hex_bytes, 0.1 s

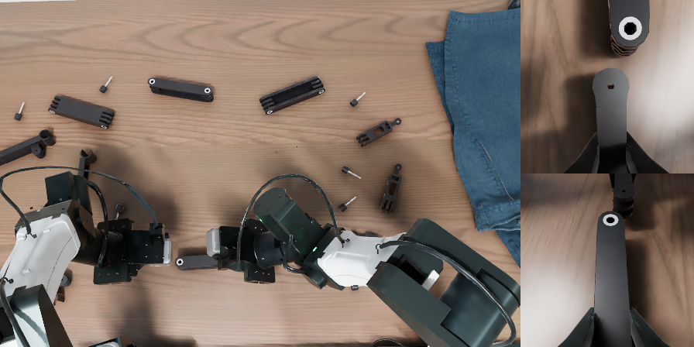R -86 877 154, -81 58 -6, -7 1 100, 19. L -227 878 157, 35 94 2, 4 1 -100, 13. Camera 907, -2 94 34, 100 2 0

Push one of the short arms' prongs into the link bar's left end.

800800800800800800EEA806810804800800800FFF
